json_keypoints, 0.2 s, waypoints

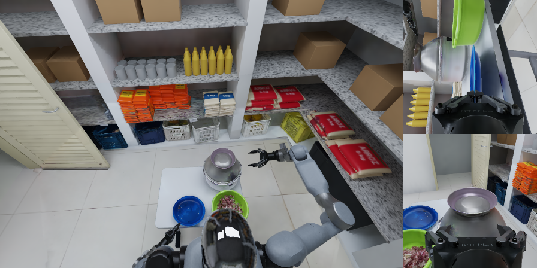R 548 -255 295, 23 86 -45, 97 -26 -1, 92. L 245 208 60, 77 -59 -24, -24 8 -97, 3. Camera -92 57 1283, 66 -1 -75, -5 -100 -3
{"right": {"points": [520.5, -358.5, 349.0, 493.7, -240.2, 295.8, 602.3, -269.3, 295.1]}, "left": {"points": [152.0, 278.6, 89.1, 242.0, 209.3, 48.9, 247.7, 207.5, 71.5]}}

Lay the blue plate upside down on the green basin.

{"right": {"points": [519.7, -358.5, 348.4, 494.7, -240.1, 294.9, 602.4, -269.7, 295.5]}, "left": {"points": [160.0, 272.4, 126.7, 249.4, 198.2, 95.1, 255.2, 199.7, 114.2]}}
